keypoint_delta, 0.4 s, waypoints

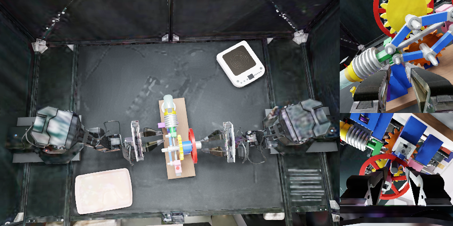R 128 947 104, -99 1 -14, 12 49 -86, 29. L -38 948 133, 99 -1 12, 11 49 -86, 20. Camera 1053, 0 97 23, 100 0 0

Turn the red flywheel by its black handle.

R485498498501500497499496505 L511500502499503499500502499
